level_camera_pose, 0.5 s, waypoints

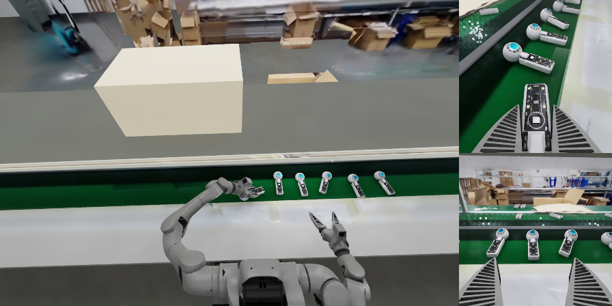R 499 1110 434, 0 36 93, 100 0 1, 119. L 138 1195 628, 66 71 25, 36 0 -93, 50. Camera 1270, -2 78 63, 100 3 0
R625777359500536593600500501119 L535799407566571525536500407050

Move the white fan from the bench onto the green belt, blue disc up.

R625778359500536593600499501119 L520799417566571526537500407045
